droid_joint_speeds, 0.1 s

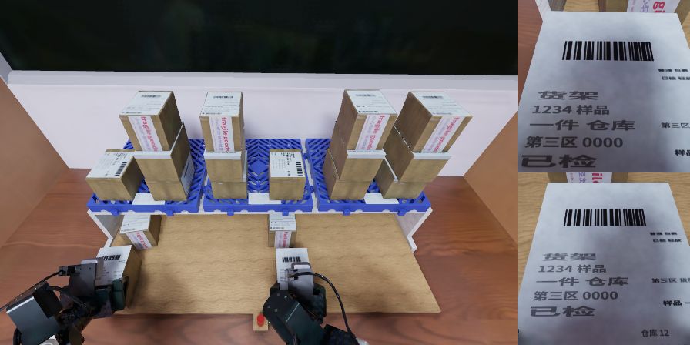R joints 51 83 29 6 39 32, 283 -76 91, 82 0 -57, 3 -100 4, 77. L joints 40 77 19 16 29 20, 284 389 90, 81 7 -59, 11 -99 3, 77. Camera 48 6 713, 71 2 -70, 2 -100 0

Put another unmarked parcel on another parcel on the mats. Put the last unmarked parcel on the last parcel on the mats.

[0.07, -0.62, 0.71, -1.50, 0.04, 0.11, 0.63, 0.19, -0.70, 0.56, -1.50, 0.16, 0.22, 0.63]
